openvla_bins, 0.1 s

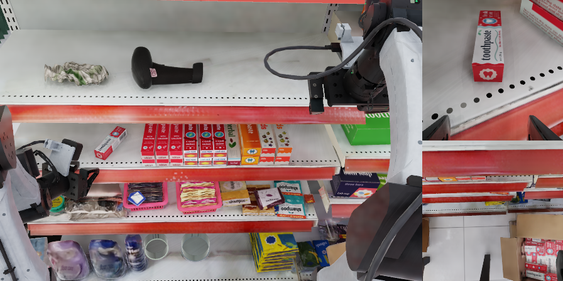R 230 -59 643, -3 32 95, 100 -1 3, 98. L -316 71 902, 35 -27 90, 92 27 -27, 57. Camera 702, 2 -72 -69

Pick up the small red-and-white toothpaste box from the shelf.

128 128 128 128 128 128 254 130 122 134 128 129 129 151
